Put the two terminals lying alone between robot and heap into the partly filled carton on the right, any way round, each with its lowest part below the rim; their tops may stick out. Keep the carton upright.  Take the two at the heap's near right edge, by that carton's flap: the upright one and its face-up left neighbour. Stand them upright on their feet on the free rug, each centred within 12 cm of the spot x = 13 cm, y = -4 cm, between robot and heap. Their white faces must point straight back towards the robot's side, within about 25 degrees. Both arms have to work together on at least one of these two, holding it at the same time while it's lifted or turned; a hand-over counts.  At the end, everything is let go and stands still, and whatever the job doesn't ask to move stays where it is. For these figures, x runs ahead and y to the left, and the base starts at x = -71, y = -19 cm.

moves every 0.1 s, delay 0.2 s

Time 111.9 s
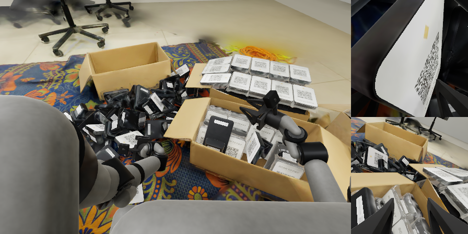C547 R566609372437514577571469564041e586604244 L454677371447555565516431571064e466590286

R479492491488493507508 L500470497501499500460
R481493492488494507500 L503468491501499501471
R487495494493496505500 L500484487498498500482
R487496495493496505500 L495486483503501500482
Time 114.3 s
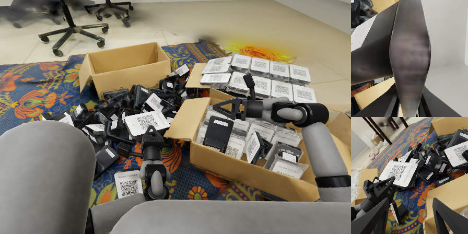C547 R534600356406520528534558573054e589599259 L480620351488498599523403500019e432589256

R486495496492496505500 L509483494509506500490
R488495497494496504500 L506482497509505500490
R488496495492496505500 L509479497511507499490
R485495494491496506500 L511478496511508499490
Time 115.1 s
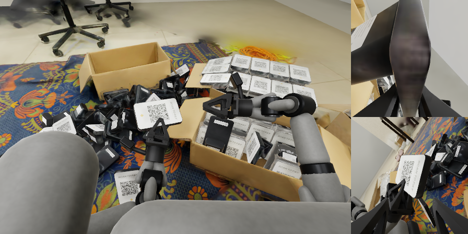C547 R523595352401509513515579559054e584599267 L490606347510471595517406470019e429588250

R496500498496499501500 L503488499506503499490
R495499497496498502500 L503489499505503499490
R495499499497498502500e504497503 L502490499505502500490
R493498498497498502500e506496503 L502489499505502500490
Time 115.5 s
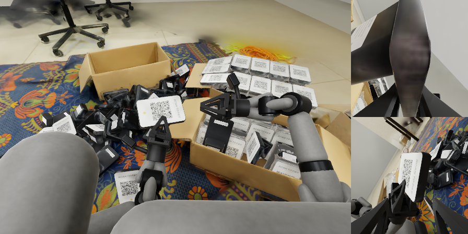C547 R522595351401508511513582556054e584598268 L492602346514465593515408463019e429588250

R495500498498499501500 L502489499505502500490
L501491500504501500490
L499493501503500500490
L499493501
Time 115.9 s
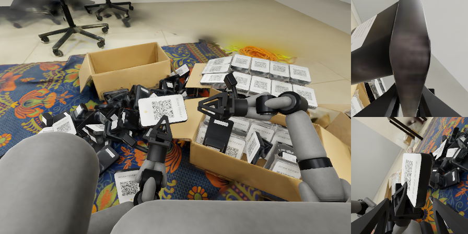C547 R520594350401506508509584553054e585597269 L493601345517462591513409460019e428587249

L499493501
L499494502
L499496501
L500498501
hold
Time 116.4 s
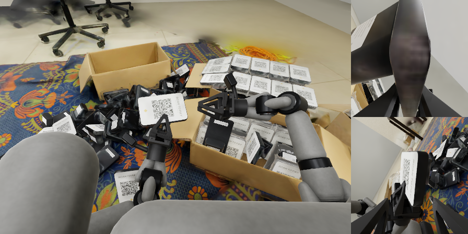C547 R520594350401506509509584553054e585597269 L493600346517461590513410459019e428587249

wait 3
R488509500497498505500
R477517501494496509500
R474518500494495510500
R484510501497497507500
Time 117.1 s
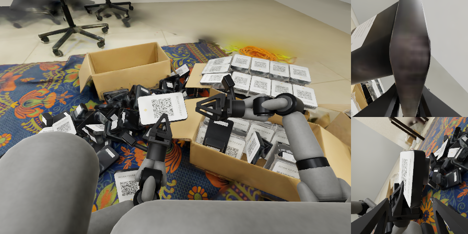C547 R515599350400500506503587549054e584597270 L493599346517460590514410458019e428587250

R486498502499498505500
R485495502498498505500e495498508
R483495500498497505500e495498508
R488496501499498503500
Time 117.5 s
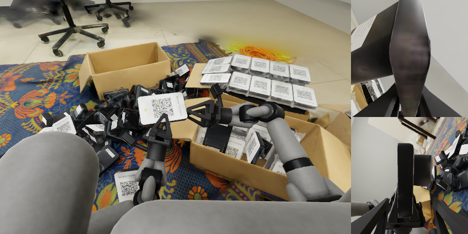C547 R508601350400491502493589545054e581597272 L493599346517460590514410458019e428587250

R491495502500499503500
R491496501499499503500
R492498500
R491497500499499502500
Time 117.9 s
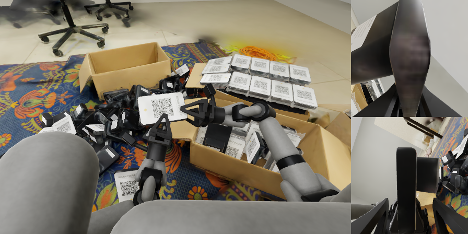C547 R504600350401488500489590543054e579597274 L493599346517460590514410458019e428587250

R491497500499498503500
R493497500499498502500
R497497500
R499497500
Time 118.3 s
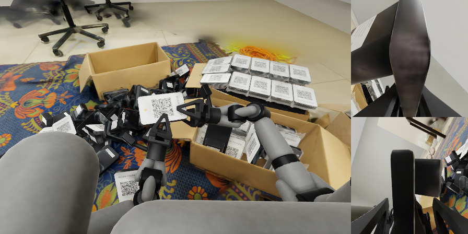C547 R501600350401486499487590541054e577597274 L493599346517460590514410458019e428587250

hold
R499498500
R499498500
hold
R500499500500500501460
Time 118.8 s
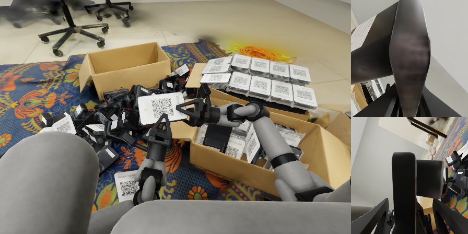C547 R501599351401485499486590541054e577597275 L493599346517460590514410458019e428587250

R500500500500500501460
R500500500500500500460
R500502500500501499480
R500503500500501499481
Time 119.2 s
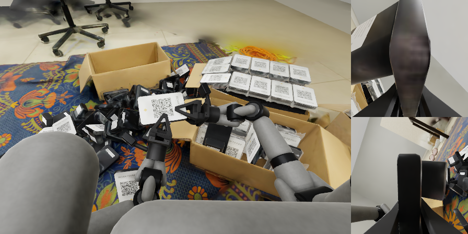C547 R501599350401484498485590541019e577597275 L493599346517460590514410458019e428587250

R501503500500500500481
R501503500500500500481
hold
hold
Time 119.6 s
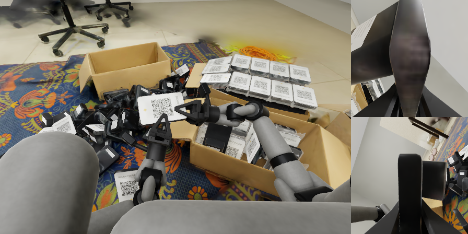C547 R500599350401484499485590541019e577597275 L493599346517460590514410458019e428587250

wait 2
L500500499500500499536
L500500499500500499536
L500502500499500500530
R500498500 L499507500498500501509
R500497500 L499507500
